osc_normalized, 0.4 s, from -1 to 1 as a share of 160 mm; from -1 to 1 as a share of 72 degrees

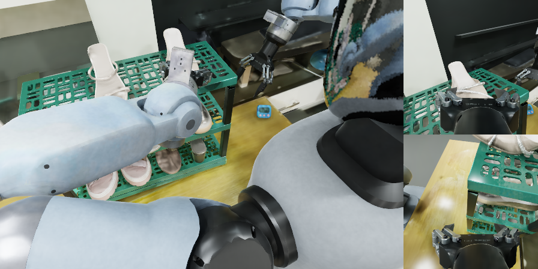R 450 -153 369, -8 55 -83, 98 18 2, 91. L 465 42 512, 83 -46 -31, -52 -84 -17, 86. Camera -70 266 887, 59 -29 -75, -44 -90 0

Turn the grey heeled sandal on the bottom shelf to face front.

[-0.129, -0.004, -0.276, -0.057, -0.008, 0.037, -0.78, -0.117, 0.061, -0.027, 0.016, 0.001, -0.116, -0.67]
